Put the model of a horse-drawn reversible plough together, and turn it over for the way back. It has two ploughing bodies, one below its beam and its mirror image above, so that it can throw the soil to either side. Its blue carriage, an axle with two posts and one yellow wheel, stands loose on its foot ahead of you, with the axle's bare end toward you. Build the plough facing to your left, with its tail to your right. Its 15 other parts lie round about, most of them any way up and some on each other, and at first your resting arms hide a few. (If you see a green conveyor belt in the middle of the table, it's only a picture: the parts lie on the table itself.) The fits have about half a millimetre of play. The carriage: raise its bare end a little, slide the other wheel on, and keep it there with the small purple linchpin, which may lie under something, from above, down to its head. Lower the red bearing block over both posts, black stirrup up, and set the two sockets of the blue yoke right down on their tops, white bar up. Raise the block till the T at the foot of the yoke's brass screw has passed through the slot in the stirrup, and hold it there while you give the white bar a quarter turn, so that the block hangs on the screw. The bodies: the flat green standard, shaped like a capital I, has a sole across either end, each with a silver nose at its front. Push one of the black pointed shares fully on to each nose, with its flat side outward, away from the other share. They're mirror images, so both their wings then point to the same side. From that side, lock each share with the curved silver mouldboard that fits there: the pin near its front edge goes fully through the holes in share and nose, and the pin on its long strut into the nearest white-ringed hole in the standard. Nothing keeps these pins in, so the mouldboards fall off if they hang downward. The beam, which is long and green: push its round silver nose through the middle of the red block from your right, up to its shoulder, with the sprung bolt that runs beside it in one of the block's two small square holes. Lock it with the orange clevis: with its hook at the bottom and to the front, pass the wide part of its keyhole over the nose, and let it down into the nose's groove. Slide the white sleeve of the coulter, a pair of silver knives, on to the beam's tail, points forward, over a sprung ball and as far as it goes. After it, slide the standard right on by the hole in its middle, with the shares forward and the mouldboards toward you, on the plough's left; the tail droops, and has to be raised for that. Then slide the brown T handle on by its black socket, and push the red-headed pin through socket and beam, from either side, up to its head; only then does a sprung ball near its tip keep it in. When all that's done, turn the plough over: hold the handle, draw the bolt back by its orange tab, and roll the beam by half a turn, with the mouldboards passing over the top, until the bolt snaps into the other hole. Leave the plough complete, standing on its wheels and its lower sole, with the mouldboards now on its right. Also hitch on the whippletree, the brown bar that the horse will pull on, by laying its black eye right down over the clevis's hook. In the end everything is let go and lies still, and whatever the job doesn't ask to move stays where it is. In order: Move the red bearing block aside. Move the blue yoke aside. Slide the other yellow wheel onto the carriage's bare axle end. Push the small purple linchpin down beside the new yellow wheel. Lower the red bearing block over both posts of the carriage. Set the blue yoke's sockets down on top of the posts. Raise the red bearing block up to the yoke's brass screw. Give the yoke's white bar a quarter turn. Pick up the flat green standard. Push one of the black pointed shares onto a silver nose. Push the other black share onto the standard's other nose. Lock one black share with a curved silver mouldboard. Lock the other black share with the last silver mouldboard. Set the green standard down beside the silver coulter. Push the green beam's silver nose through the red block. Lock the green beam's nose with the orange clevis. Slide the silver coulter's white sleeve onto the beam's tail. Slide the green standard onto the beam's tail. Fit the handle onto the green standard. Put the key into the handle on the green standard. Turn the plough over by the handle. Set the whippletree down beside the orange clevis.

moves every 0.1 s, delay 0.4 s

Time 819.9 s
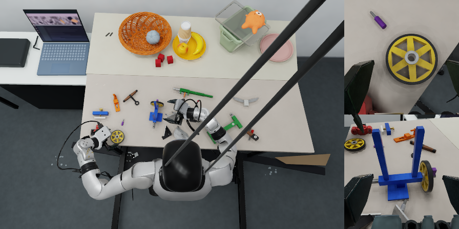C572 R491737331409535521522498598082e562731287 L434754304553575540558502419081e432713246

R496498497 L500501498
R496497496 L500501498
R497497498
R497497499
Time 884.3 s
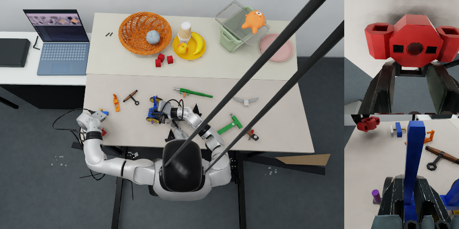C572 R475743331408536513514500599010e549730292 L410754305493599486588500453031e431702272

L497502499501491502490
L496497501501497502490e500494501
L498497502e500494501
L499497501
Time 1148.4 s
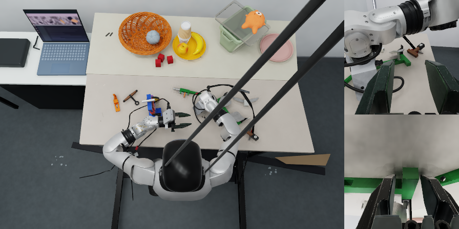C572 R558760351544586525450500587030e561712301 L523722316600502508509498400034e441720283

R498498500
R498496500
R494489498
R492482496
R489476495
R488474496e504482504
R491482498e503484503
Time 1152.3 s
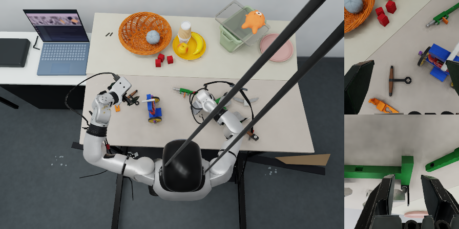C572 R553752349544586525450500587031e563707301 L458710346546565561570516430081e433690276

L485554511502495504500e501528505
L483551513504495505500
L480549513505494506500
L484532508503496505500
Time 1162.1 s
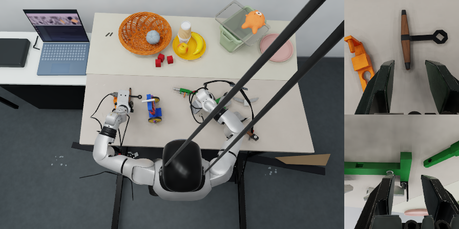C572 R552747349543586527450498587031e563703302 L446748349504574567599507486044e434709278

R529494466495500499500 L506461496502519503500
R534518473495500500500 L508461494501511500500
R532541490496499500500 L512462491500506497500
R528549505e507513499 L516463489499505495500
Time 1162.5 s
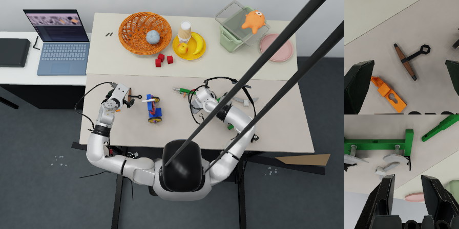C572 R551728341543585530450495586031e567685299 L449731351528569567582519446081e432699276

R516534509e499507504 L523467487500507493500
R510518504 L529470486500509492500
R504506500 L536480495505511495500
R502503500 L542488505511511499500
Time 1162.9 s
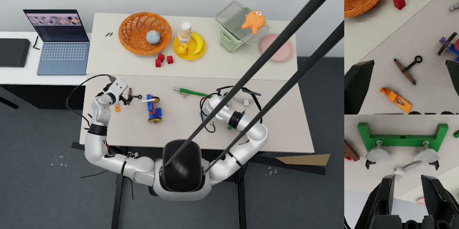C572 R562733334543587525450499587031e575682292 L452716349538566565573521435081e433694277

R501502500 L543498517516510504500
R501502500 L542501524520509506500
L540504528522507509500
Re497495501 L536506530522506510500
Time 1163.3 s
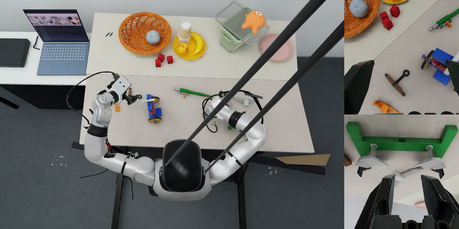C572 R565739336543586526449499586031e575683292 L462705347549560563568519429081e434692278

Re496494501 L536507530522506511500
L535508531522506512500
R501502499 L536510528523509516500
L535514526524511520500
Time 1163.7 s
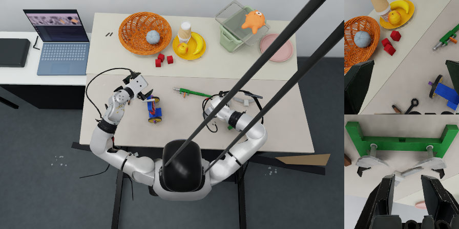C572 R565739336543586526449499586031e575683292 L477706355552549570558540429081e436697285

L534520518522515526500
L532525511521518531500
L527528502517520535500
L524532496514522537500
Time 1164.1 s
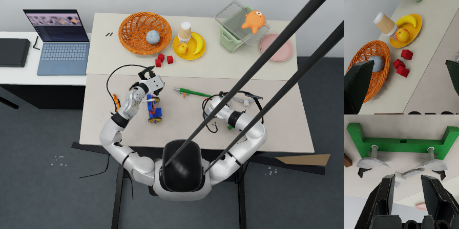C572 R566740336543587525449500586031e574682293 L490710365553538576543564437081e442703293

L520533492511521538500
L519534490510521538500
L518534489509521538500e513499509
L517535488509521538500e515499509
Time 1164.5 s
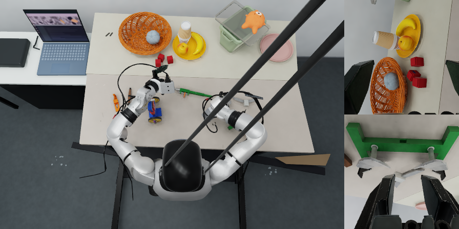C572 R566740336543586525449500586031e574682293 L499716369554539575511585448081e447704297

Re497495501 L515533489510520538500
Re497495501 L513532489510520539500
L514533489509520539500
R502502498 L513534489509520539500
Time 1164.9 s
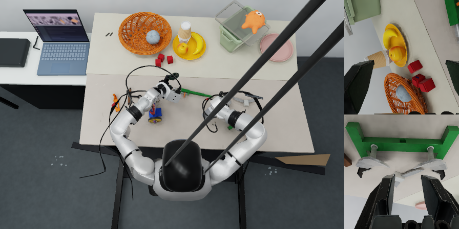C572 R566740336543586526449500586031e574681293 L506729365551557565455582464081e452702301

L512534489509520538500
L511533490510520538500
L510532491510520539500
L510531492510519539500
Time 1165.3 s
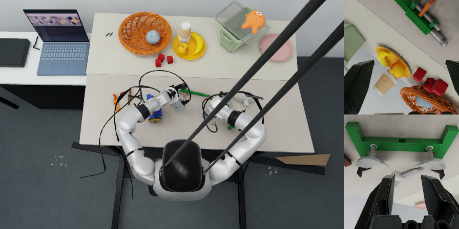C572 R565740336543586526449500586031e573680293 L512740361538570560418555487081e459701304

L504520496507512526500
L498509501505505513500
L494500504503500505500
L498499503502500503500
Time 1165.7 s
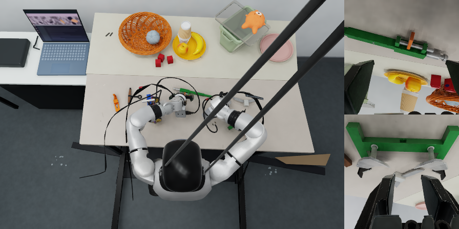C572 R566740336544586525450500586031e573680293 L516750357523577560403521511081e468700307

L499498502
L500498502
hold
hold
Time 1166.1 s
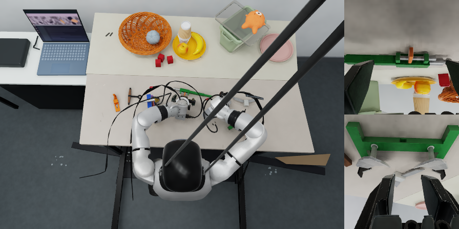C572 R566740336544586526450500586031e573680293 L517755356513577562402499521081e474701308

hold
hold
hold
L500501502500501500460
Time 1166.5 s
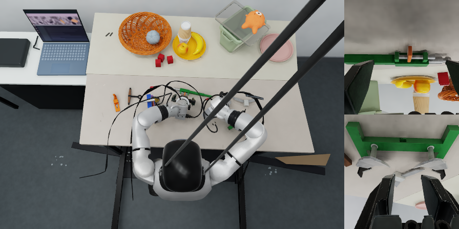C572 R566740336544586526449500586031e573680293 L517755356512577563402498521081e474701308

L500502503500501500460
L500503504500501500460
L500503504501501500473
L500505505500501500485
L500507505500501500495
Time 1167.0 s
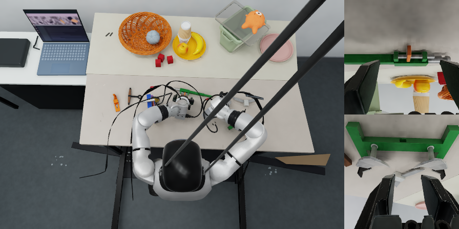C572 R566740336544586526449500586031e573680293 L517755357512577563402497522058e474701308

L500509505
L499509505
L499509505
L499509505
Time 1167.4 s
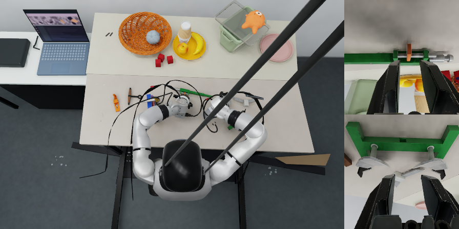C572 R566740336544586526449500586031e573680293 L517755358513576564403497523022e476701308

L499509505
L499508505
L498506503499499500479
L498504502499499500479
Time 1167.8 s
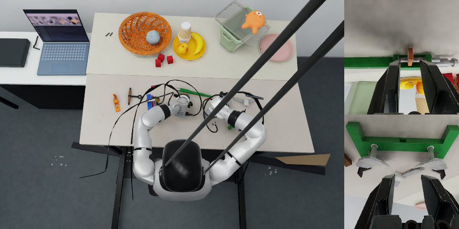C572 R566740336544586526449500586031e573680293 L518757360513576563403497524021e478702307

L498503500499499500491
L499503499
L498503499
L499504498
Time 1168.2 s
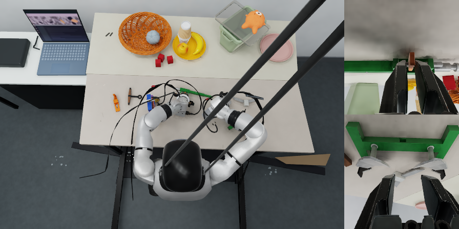C572 R566740336544586526449500586031e573680293 L518759362513576563403497523007e480704307

L498503499
L498503499
L499503499
L499503499
L499502499
L499502498
L499502498
L499502499
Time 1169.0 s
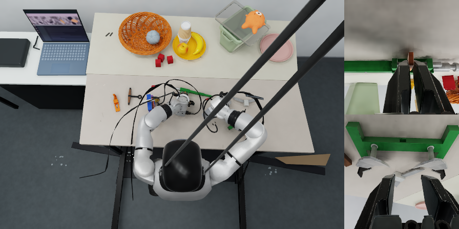C572 R566740336544586526449500586031e573680293 L518759362513576564403497523005e480704307

L499502499
hold
R499486500 L499488498500501501496
R500472500 L499475498
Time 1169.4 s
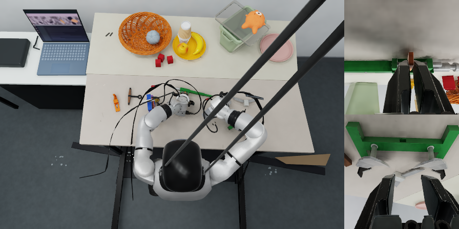C572 R566740336544586526449500586031e573680293 L518759362513576564403498523005e480704307

R490464498496508508540 L498459487502508507496
R480466496493516517540 L501446480505515511496
R470477495490522525537 L494447468502519515496
R466487495489525528519 L490456459498519517496
R464494496489526530508 L481468453493515515496
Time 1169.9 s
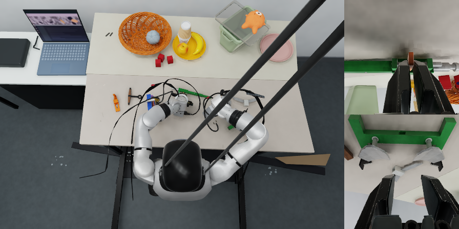C572 R566733336543586526450499587037e573678292 L515756361510578562403494524005e477700307

R465498495489528530500e491499507 L478477450489513513496
R464499495489528530500e493500506 L478485448481507505496
R464500495488528530500 L483490447475503499496
R465502496488528530500 L495495460473495488496
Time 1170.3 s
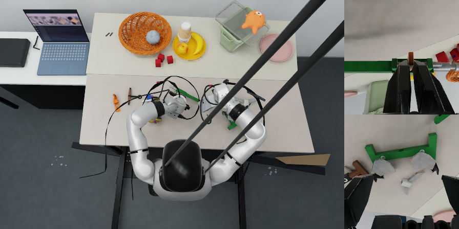C572 R557726334523597507473500596080e571676293 L510741350506580560412476542005e469687306

R464501497489527530500 L506498474474489482496
R462501497489527530500 L517499492477483476496
R462501497489527531500 L521499503480480474496
R463509498489527531500 L517496507489486481496
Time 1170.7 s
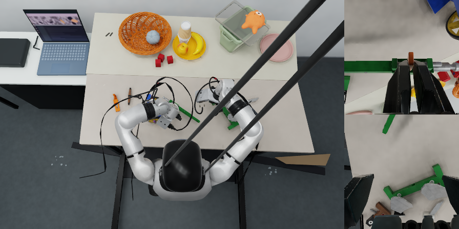C572 R545727332488599490505511599081e569677295 L501737333504592538417481552005e461681302

R462516497489526531500 L512492507496493489496
R472509498493516521500 L508490505501498494496
R484498500498507511500 L507492504502499496496
R493493502502501504500 L507492503502499496496
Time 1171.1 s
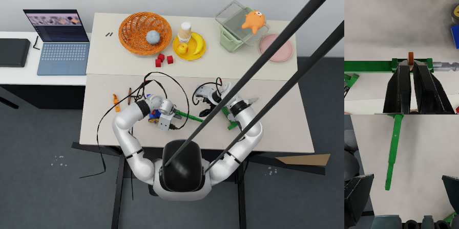C572 R533730330452587487531530590081e571682295 L504740328520597513408514536005e458683302

R496495501 L507492503502500497496
R497496501 L506494502
R497497501 L504495502
R498497500 L502497501
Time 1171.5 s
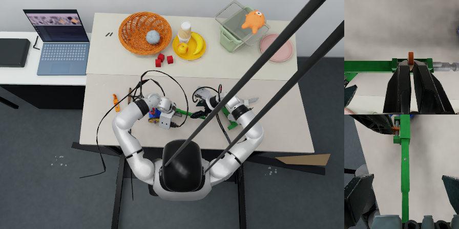C572 R526734329434574491539545580081e574688294 L504740329524596512407520532005e458684302

R499499500 L501498501
hold
hold
hold
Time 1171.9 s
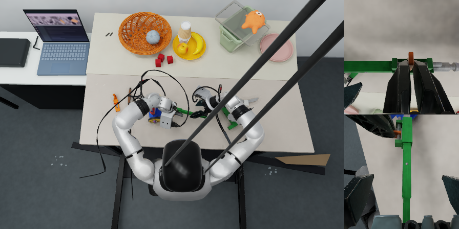C572 R525734329433574491539545581081e575688294 L506739329526596512408521533005e458684302

hold
R498502500499501500460
R497504500499501500460
R495506499499501500460
R495507499499500500478
R494507499500500500491
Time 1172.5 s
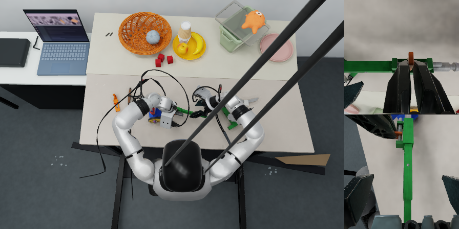C572 R525733329432573492538545581081e575688294 L506738329527596513408521533005e458684302

R493506499
R493506499
R493505499
R493505499
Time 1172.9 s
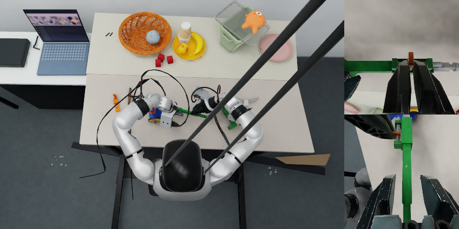C572 R524735329432573492539545580029e574689295 L506738329527596513408521533005e458684302

R493505499
R493506498
R494505499
R494505499
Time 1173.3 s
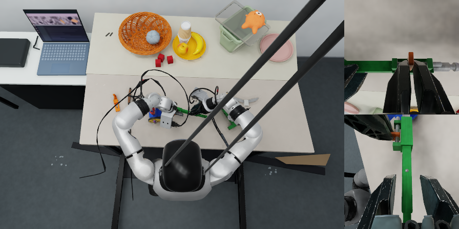C572 R522737329432573492540545580028e574690295 L506738329527595513408521533005e458684302

R493505499
R493506498
R494505499
R495502499499499500472
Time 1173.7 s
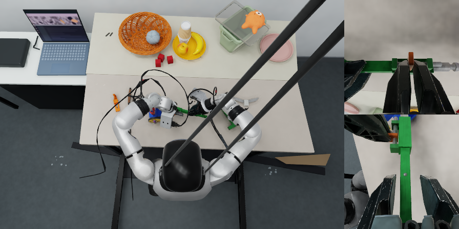C572 R521739329432573493540545580028e573691296 L506738329527595513408521533005e458684302

R497500499500499500472
R498500499500499500485
R500500500500500499490
R501501500500500499490
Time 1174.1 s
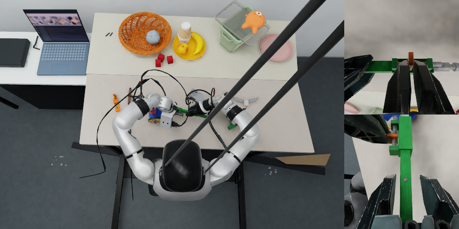C572 R519741329432573493540545580022e573692297 L506738329527595513408521533005e458684302

R500501500500500499490
hold
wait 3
L500500500500500500517
L500500500500500500517
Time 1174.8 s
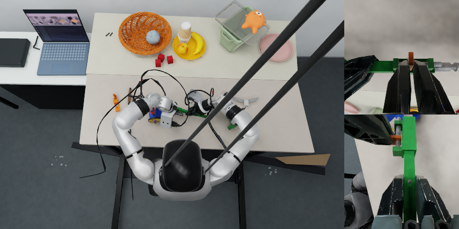C572 R518741329432573492539546580011e572693297 L506738329527595513408521533005e458684302

L500500500500500500512
R499498500
R499498500
R499498500
hold
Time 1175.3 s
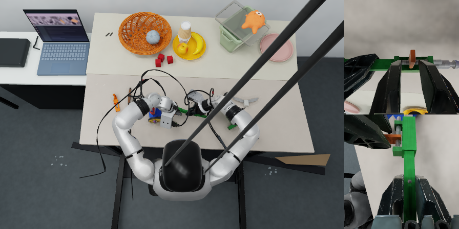C572 R518742329433574492540545580011e572693297 L506738329527595513408522533019e458684302

L499498500
L498495499
L495487498
L493481498
L492477496
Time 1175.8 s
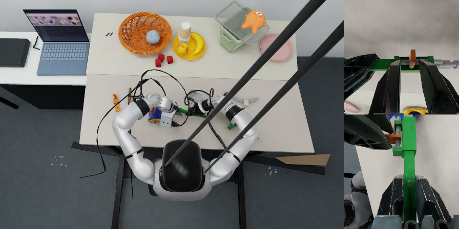C572 R518741329433574492540545580011e572693297 L506738329527595513408522533020e458684302

L493477495
L492477496
L492478496
L494487498
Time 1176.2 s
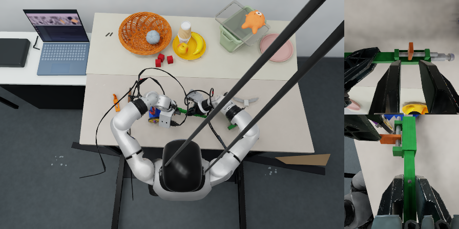C572 R518741329433573492540545580011e572693297 L505733329527595514408521533020e457681300

L496495499
L498501500
L498501500
L498501501
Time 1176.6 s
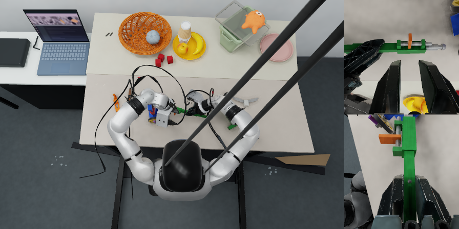C572 R518741329433573492540545580011e572692297 L503724327527595514408521533020e456677298

L499501501
hold
hold
hold
hold
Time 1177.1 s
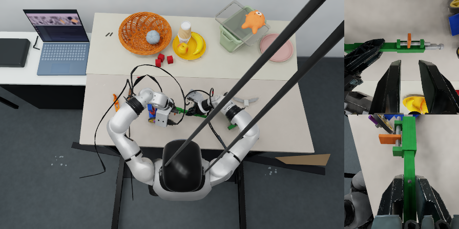C572 R518741329433573492540545580011e572692297 L502724327527595513408522533020e456677298

L505494489492498488540
L510488479483497476540
L515483470477496467540
L519480467476498465528
L518478468477497464516
